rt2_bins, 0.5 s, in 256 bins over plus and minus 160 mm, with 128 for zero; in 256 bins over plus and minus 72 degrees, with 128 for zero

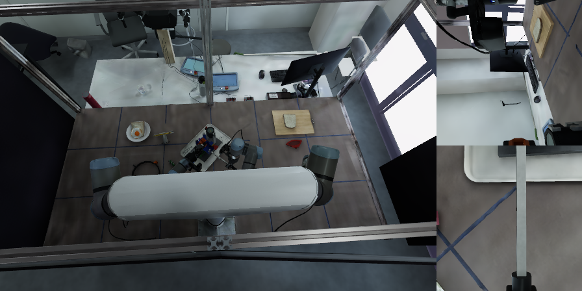R 328 -129 168, -9 9 -99, 74 -66 -13, 19. L 445 49 296, 73 -67 -12, -8 9 -99, 20. Camera -192 -6 1651, 42 -3 -91, -7 -100 0

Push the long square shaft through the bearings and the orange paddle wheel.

0 128 128 128 128 128 128 255 128 128 106 128 128 128 255
